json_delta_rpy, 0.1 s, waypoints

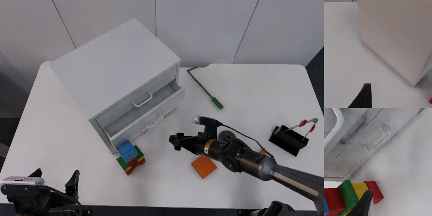R 251 -70 175, 46 51 -73, 7 -84 -54, 98. L 113 294 293, 86 -4 -51, -4 -100 1, 99. Camera -11 6 892, 48 0 -88, -1 -100 -1

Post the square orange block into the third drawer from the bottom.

{"right": {"position": {"x": -11.5, "y": -27.6, "z": -21.9}, "rotation": {"roll": -11.0, "pitch": -0.9, "yaw": 10.4}, "grip": 1.00}, "left": {"position": {"x": 0.0, "y": -0.1, "z": 0.1}}}
